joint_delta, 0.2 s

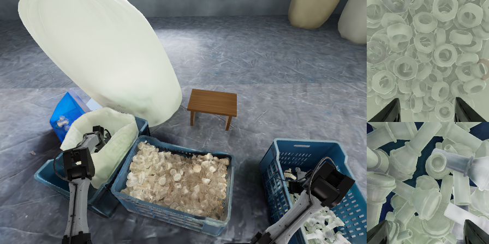R joints -53 149 92 -24 -5 -39, 294 -673 158, 16 -7 -98, -23 -97 3, 64. L joints 13 169 138 -50 2 27, 544 431 171, 16 0 -99, -24 -97 -4, 48. Camera -64 -54 1156, 67 0 -74, -1 -100 -1

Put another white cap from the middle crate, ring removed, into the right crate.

R495398461518438500502 L507432469509476525501
